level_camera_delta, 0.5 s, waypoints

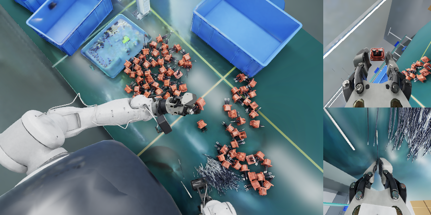R 201 1023 -185, 0 100 0, 96 -1 28, 4. L 126 734 199, 84 -53 -11, 42 77 -47, 42. Camera 1034, 0 97 25, 100 0 0

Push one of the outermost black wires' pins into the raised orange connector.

R500489499500501500496 L500500500500500500458
